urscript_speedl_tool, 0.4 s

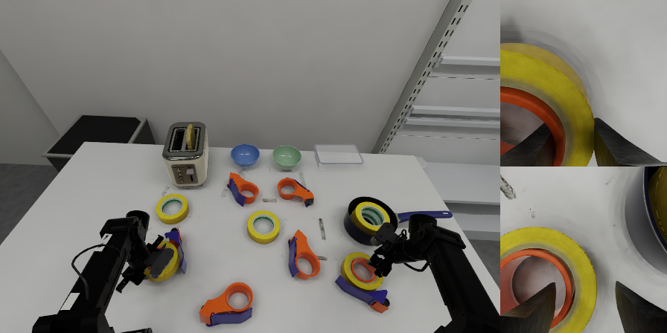R 407 744 323, -25 93 27, 75 1 66, 49. L -295 755 277, 1 100 -3, -44 -2 -90, 27. Camera 802, 1 72 70, 100 -2 0

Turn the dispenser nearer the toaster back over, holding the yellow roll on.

speedl(in_tool([0.000, 0.000, 0.000, 0.00, 0.00, 0.00]), a=5) # right
rq_move(109) # right
speedl(in_tool([0.072, -0.054, -0.072, 0.43, 0.17, 0.33]), a=5) # left
rq_move(255) # left
